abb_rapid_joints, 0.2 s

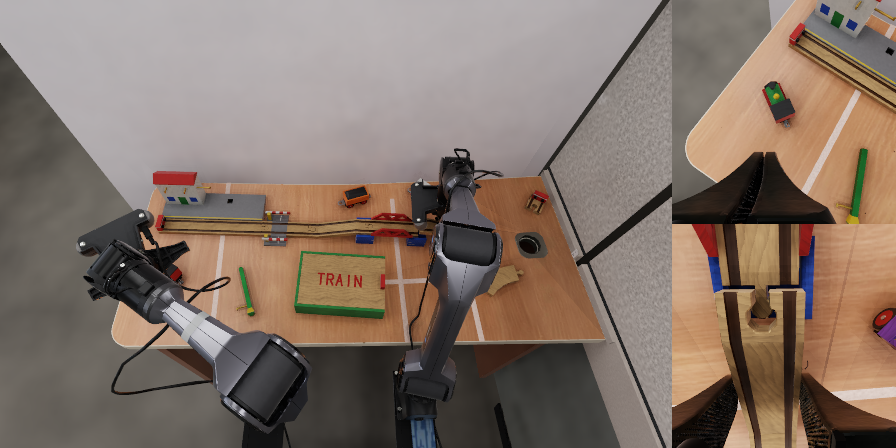R joints -13 113 -80 -7 61 -94, 363 -264 52, -2 -11 -99, 100 -7 -1, 40. L joints 56 67 -59 -11 63 25, 187 356 219, 39 25 -88, 54 -84 0, 1. Camera -130 13 921, 50 -1 -86, -2 -100 0
T_ROB_R: MoveAbsJ [-12.7,113.2,-79.7,-7.1,60.6,-94.0], vmax, fine, tool0;
T_ROB_R: g_MoveTo 39.7;
T_ROB_L: MoveAbsJ [56.4,66.9,-59.5,-10.7,62.6,25.3], vmax, fine, tool0;
T_ROB_L: g_MoveTo 1.0;

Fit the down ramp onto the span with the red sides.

T_ROB_R: MoveAbsJ [-12.8,113.2,-79.3,-7.2,60.0,-94.0], vmax, fine, tool0;
T_ROB_R: g_MoveTo 27.2;
T_ROB_L: g_MoveTo 1.4;
